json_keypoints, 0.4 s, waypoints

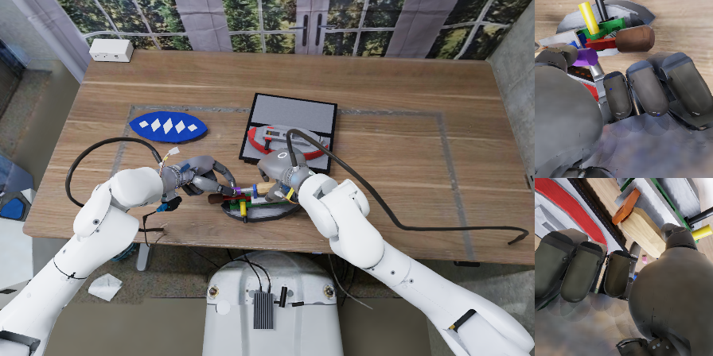R 428 -3 144, -2 3 -100, -100 -10 1, 32, tips -68 -143 227, -66 -185 228, -31 -144 132, -12 -150 119, 3 -158 114. L 421 84 143, -36 -64 -68, 77 21 -60, 16, tips -63 152 219, -63 177 220, -29 146 128, -12 151 120, 5 160 111. Camera 121 -9 855, 42 1 -91, 0 -100 -2
{"right": {"points": [430.1, -6.8, 263.9, 454.0, -0.8, 143.6, 402.2, -5.8, 144.4], "thumb": [-67.9, -142.8, 227.2], "index": [-66.2, -184.8, 227.7], "middle": [-31.1, -144.4, 131.7], "ring": [-12.2, -150.2, 119.5], "little": [2.7, -158.0, 114.4]}, "left": {"points": [463.9, 161.1, 224.0, 434.8, 87.6, 132.0, 407.2, 80.1, 153.7], "thumb": [-63.2, 151.7, 218.8], "index": [-63.1, 177.0, 220.0], "middle": [-29.2, 145.9, 128.5], "ring": [-11.6, 151.3, 120.4], "little": [4.6, 160.3, 111.3]}}

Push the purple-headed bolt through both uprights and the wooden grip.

{"right": {"points": [430.0, -6.9, 263.9, 455.2, -0.8, 143.6, 401.0, -6.1, 144.3], "thumb": [-67.6, -143.4, 227.0], "index": [-66.0, -184.5, 227.6], "ring": [-12.2, -150.1, 119.6]}, "left": {"points": [465.0, 153.9, 223.7, 429.7, 78.8, 136.4, 414.4, 74.6, 148.5], "thumb": [-63.5, 151.3, 219.0], "index": [-63.0, 176.7, 219.9], "ring": [-11.5, 151.3, 120.5]}}
